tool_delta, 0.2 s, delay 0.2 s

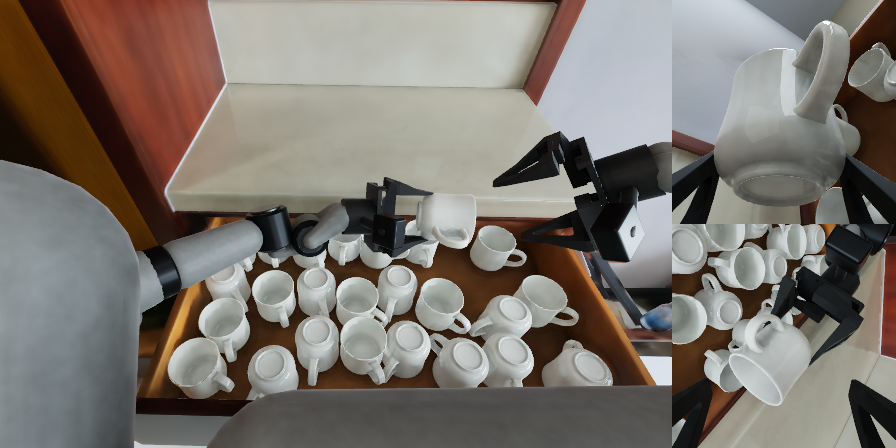R 238 294 314, -71 66 25, -58 -75 32, 88. L 146 382 388, 98 12 13, -3 85 -53, 73. Base. Camera 624, 1 72 70, 100 -1 0

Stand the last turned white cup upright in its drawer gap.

R507521514498500497500 L503494484517507491460 B500500500
